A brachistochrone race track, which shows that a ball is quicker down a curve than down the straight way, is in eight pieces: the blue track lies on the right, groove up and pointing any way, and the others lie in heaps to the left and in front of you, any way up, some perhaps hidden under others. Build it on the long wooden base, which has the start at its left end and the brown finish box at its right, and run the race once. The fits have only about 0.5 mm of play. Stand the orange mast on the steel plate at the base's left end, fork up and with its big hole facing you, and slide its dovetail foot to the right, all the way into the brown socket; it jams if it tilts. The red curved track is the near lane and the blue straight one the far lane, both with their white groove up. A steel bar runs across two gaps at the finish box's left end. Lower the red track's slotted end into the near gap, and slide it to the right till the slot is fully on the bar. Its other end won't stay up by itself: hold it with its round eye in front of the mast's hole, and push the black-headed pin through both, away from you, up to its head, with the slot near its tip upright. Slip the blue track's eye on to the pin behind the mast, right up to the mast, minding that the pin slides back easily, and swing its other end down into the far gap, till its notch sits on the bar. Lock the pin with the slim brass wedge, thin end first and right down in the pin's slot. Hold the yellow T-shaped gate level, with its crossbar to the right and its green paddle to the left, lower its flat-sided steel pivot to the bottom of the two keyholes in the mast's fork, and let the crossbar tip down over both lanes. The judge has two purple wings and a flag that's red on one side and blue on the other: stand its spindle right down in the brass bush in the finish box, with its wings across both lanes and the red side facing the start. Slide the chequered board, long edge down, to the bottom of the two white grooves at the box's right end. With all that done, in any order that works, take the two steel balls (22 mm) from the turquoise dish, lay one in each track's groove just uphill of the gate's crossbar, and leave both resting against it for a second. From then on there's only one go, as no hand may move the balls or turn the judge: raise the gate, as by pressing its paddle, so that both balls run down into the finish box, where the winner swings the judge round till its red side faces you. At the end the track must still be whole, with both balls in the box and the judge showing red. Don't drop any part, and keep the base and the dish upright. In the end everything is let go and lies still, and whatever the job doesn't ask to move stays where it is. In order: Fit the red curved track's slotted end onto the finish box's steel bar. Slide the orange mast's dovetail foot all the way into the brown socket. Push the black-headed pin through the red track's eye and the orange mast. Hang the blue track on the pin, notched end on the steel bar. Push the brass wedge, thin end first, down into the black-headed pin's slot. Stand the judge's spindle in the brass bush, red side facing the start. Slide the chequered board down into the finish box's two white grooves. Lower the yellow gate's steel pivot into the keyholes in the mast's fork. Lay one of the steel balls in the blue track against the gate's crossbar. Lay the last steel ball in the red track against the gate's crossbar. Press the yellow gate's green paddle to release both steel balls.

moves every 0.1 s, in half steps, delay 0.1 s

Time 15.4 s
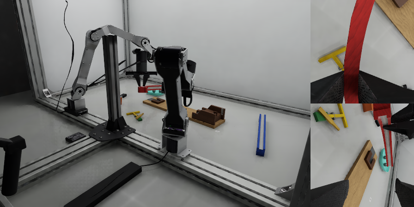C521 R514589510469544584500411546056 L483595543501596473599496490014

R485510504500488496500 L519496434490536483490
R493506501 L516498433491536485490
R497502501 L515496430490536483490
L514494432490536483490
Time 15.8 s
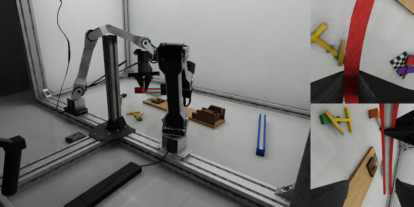C521 R512590511465545582496411546056 L486594529504594465593483466014

L509494432490536483490
L507496438492532483490
L503496458494520489490
L502498466495518491490
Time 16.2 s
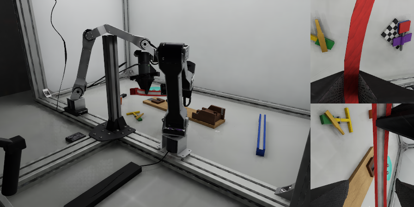C521 R512590511465545582496411546056 L488593517505591459582472449014

L503498468495518491490
L503498468495516491490
L502498475495514491490
L501498483497510492490
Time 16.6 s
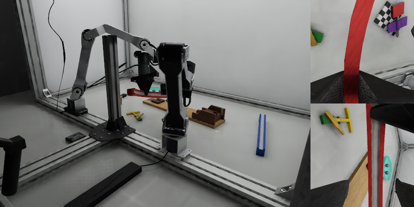C521 R512590511465545582496411546056 L488592512505589455575467442014

L502498486498508495490
L502498486498510495490
L501500483496510494490
L501500483495508496490
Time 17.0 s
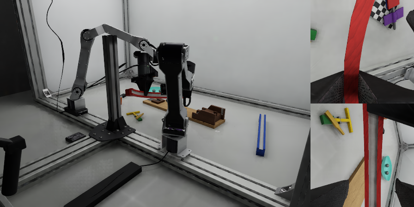C521 R512590511465545582496411546056 L487592509505588453571464439014

L500500485498508495490
L501500492500506496490
L502500496
hold
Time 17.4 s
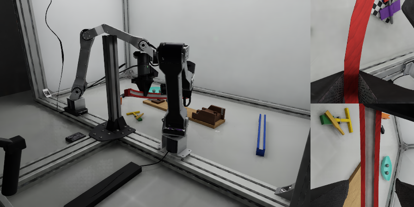C521 R512590511465545582496411546056 L487591507504588453568463437014

hold
hold
hold
hold
hold
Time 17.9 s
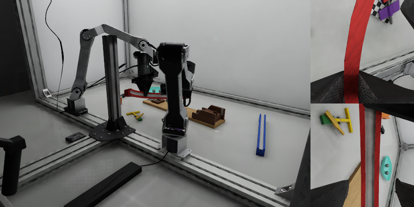C521 R512590511465545582496411546056 L487592507505588453568462437014

hold
R496506509
R491512520498502499500
R488518528
R486520529
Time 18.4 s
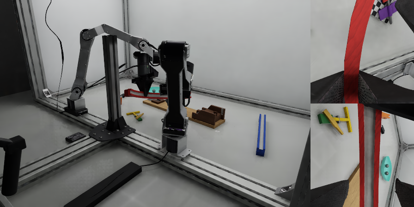C521 R511591514465545583495411546056 L487592507505588453568462437014

R488520523
R490518518
R493514517
R496510516
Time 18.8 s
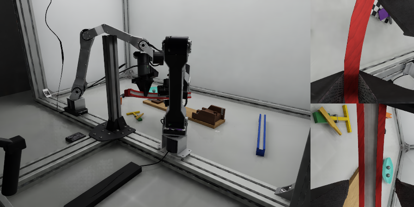C521 R508594518465545582495412546056 L487592507505588453568462437014

R496510514
R496510514
R496510514
R497508512
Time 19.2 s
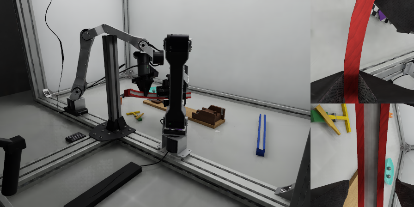C521 R507596520465545582495412546056 L487592507505588453568462437014

R499504506
hold
R504500502500504500460
R504500502500504500460
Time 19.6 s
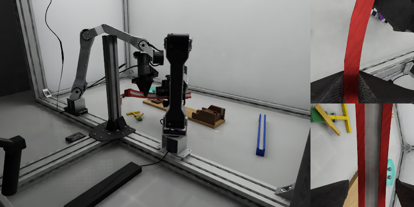C521 R507596521465546582495412547042 L487592507505588453568462437014

R502498501500502500460
R502500501500500500474
R500500500500500500474
R502500501500502500474
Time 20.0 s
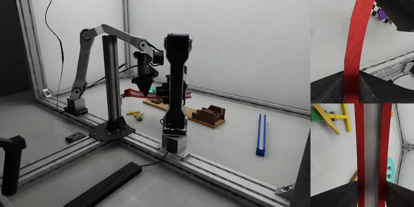C521 R507596521466546582495412547028 L487592507505588453567462437014

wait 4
L500500500500500500522
L500500500500500500522
L500500500500500500516
hold
hold
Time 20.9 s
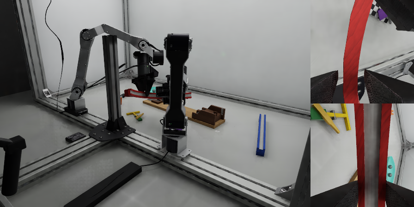C521 R508596521467546582495412547028 L488591507505588452567462437034

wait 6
L501488509
L499476517
L500462535499496502500
L499454548499494502500
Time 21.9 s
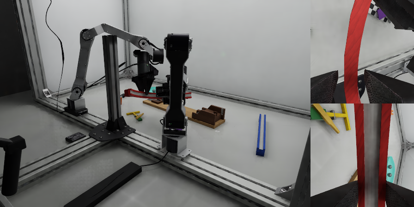C521 R508596521467546582495412547028 L487588509504588452567462436034

L501462564500488504500
L501476570501482507500
L500490556501486507500
L495504557502484510500
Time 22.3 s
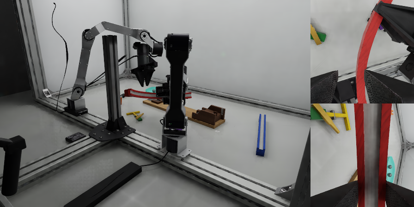C521 R508596521467546582495412547028 L487582521507588453574464443034

L491514566502480512500
L490520574501476513500
L486522573501476513529
L482520573501476513529
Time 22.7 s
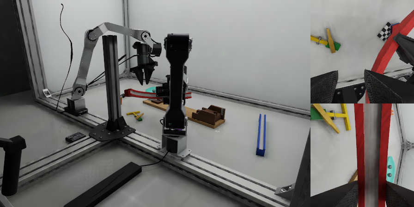C521 R508596521467546582495412547028 L486585534507588454583469453046

L480520572500476515516
L476520570498476514500
L473520569499476513500
L470518570499474513500
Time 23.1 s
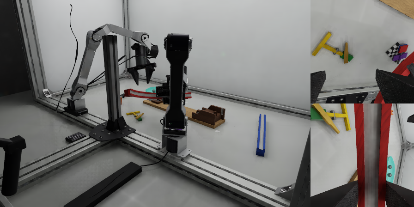C521 R508596521467546582495412547028 L482588548508589454591475467062

L465520566498474514500
L461520566498476514500
L460520563496476514500
L458518563496476514500
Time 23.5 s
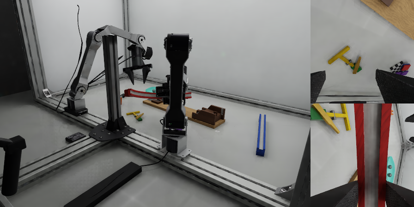C521 R508596521467546582495412547028 L475592560509589454597481483062

L454520561496476516500
L453518558495476513500
L450518555495476513500
L447518553495474513500
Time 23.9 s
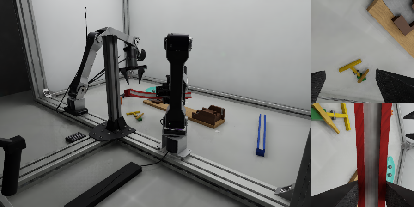C521 R508596521467546582495412547028 L467595572510588453599489499062

L447518549495476513500
L443518547493476512500
L440518544493476512500
L438518543493476512500
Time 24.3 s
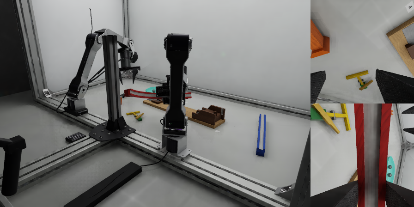C521 R508596521467546582495412547028 L456599581512587451599495516062

L441516536491478511500
L448514530492480509500
L456512522494484508500
L462510517494486508500
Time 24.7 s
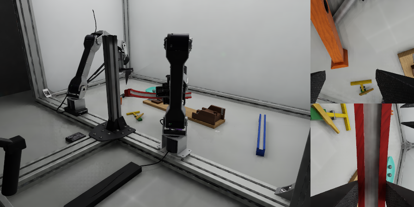C521 R508596521467546582495412547028 L447601588514585449596501529062

L473506512495490507500
L476506509496492505500
L479504508498494506500
L478506506498494506500
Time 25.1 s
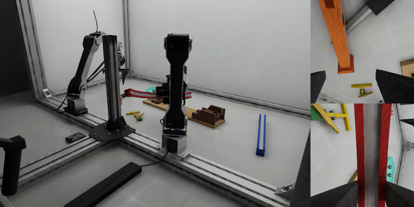C521 R508596521467546582495412547028 L443602590515584449594504534062

L481506505496494505500
L481506505496494505500
L481506505496494505500
L482504506496494505500
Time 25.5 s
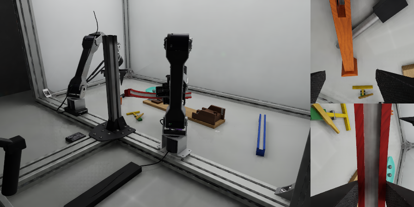C521 R508596521467546582495412547028 L440603591516584448593505536062

L488502503498496504500
L493502501
L494500499
L494502499
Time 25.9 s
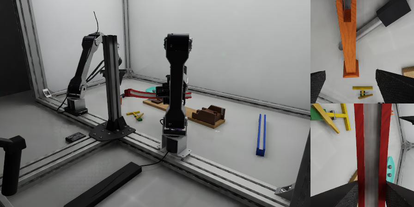C521 R508596521467546582495412547028 L439603591516584448592506538062

L496502500
L496502500
hold
hold
hold
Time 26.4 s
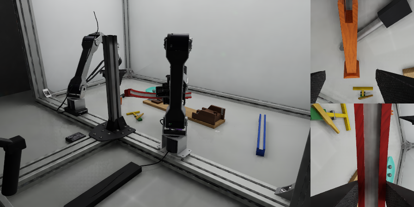C521 R508596521467546582495412547028 L439603592515584448592507538062

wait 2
L505522489498498499480
L509544478496498498480
L511554470494500499490
L512550468494500498500
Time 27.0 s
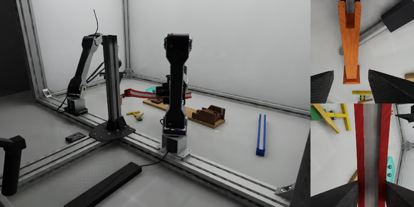C521 R508596521467546582495412547028 L439609589516584447592508539043

L510544472
L506532476
L509524480496500498500
L510520482
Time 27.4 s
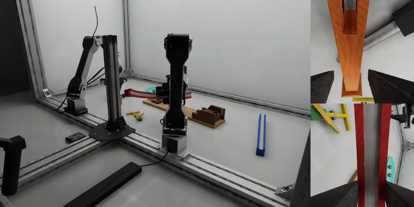C521 R508596521467546582495412547028 L440616585516583446592508539043

L509518484
L506516485
L505514487
L506510492
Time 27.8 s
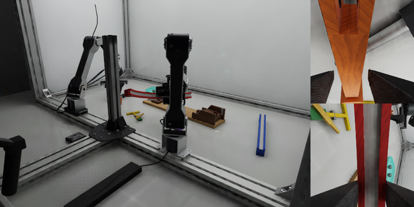C521 R508596521467546582495412547028 L440619583516582446592508539043

L507510490
L507512490
L507510490
L507504494
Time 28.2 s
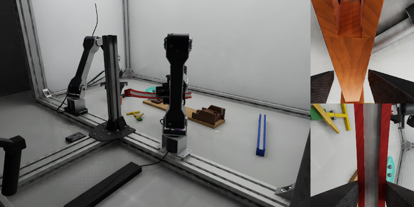C521 R508596521467546582495412547028 L440621582516582446592508539043

L506502496
L505502498
L505502498
L505502498
L503502497
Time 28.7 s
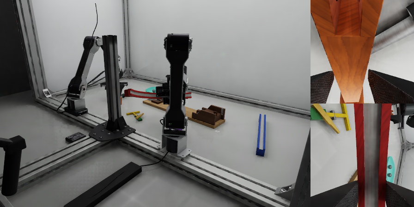C521 R508596521467546582495412547028 L441621582516582446592507539043

hold
hold
hold
hold
L500500500500500500460
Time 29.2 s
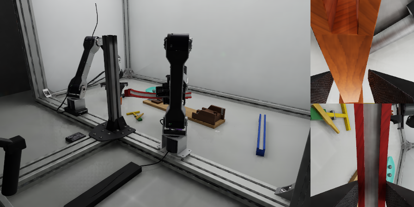C521 R508596521467546582495412547028 L441621582517582445592507539043

L500500500500500500460
L500500500500500500473
L500500500500500500482
L500500500500500500482
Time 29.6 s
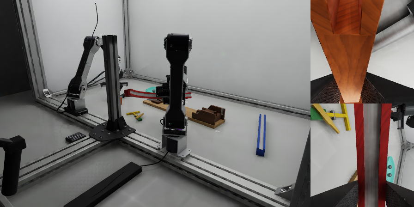C521 R508596521467546582495412547028 L441621582517582445592507539020

L500500500500500500481
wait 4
L502488501
L501474503
L501454503
L500440504
L502440505
L501446503
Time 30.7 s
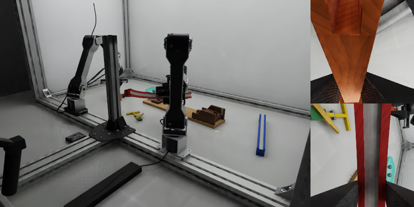C521 R508596521467546582495412547028 L441613581516582444592508539020

L499468502
L499484502
L499492502
L500492500
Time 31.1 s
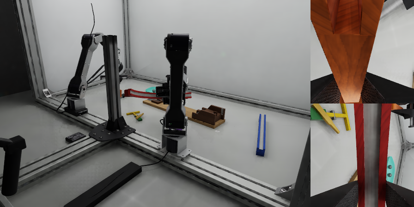C521 R508596521467546582495412547028 L441609582516582445592508539020

L500494500
L499496502
L499496502
hold
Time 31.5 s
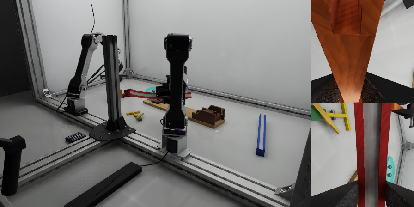C521 R508596521467546582495412547028 L441609582516582445592508539020

hold
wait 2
R500502511494502504490 L506496501501506494490
R500504520488506508490 L512490503502512490490
R502506536482510512490 L517486505505518483490
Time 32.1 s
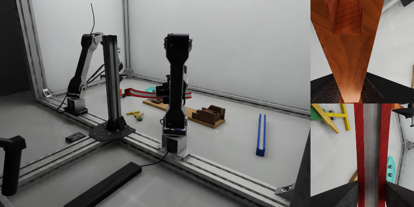C521 R508596523466547581499413550028 L442608582517582445593505536020

R503508545477512514490 L524482506508524477490
R501510553474514515490 L525480507508526475490
R499510554472516514490 L527476507510526476490
R498510551470516513490 L527476507511526474490
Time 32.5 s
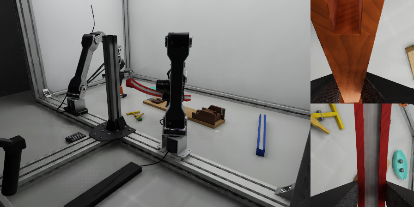C521 R508598532469558575514424564028 L446604583521581446597487518020

R496512550470516513490 L528476505511528474490
R495512548471518512490 L528476505511528474490
R494514545472518510490 L528476505509528473490
R491514542472518510490 L526480505510528476490
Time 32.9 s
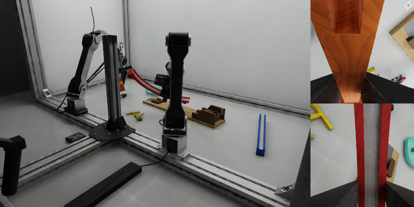C521 R508600540472570566529440575028 L452599584526581447595468497020

R491514542472518510490 L526486505510526476490
R491514537471520507490 L529494504510526476490
R491516535471520507490 L528500505510528476490
R488514532473518506490 L528502505511528474490
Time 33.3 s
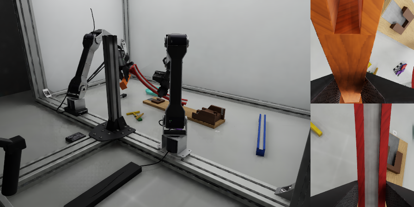C521 R507603547476580555544459580028 L457596585529580448585453475020

R490516528474520504490 L528504505511526474490
R490514519478516501490 L529504504513526475490
R491512516482512501490 L529504504513528475490
R494506508491506501490 L529504504513528475490
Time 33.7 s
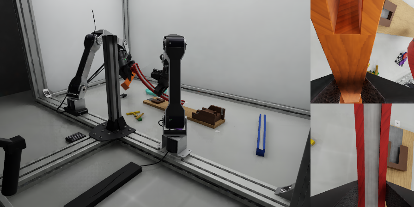C521 R505605551480587544554472579028 L462596585534579449568442456020

R498502506 L528506505513526475490
L529504504513526475490
L527504503512526477490
L529504504513526475490
